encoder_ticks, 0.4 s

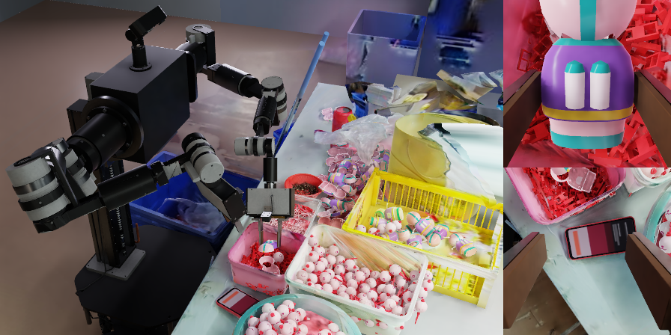R joints 29 41 -9 -92 114 83 -13, 478 -406 312, 18 29 -94, 84 -54 0, 44. L joints -1 115 10 -55 -89 46 5, 517 -217 96, 20 -55 -81, -98 -10 -18, 48. Camera 921 -1469 1271, -29 77 -56, 94 35 0
2375,2514,1946,1001,3347,2990,1895,44,2041,3359,2165,1424,1040,2574,2101,48

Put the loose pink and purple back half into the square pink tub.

2375,2514,1946,1001,3347,2990,1895,43,2051,3360,2172,1429,1043,2567,2104,31
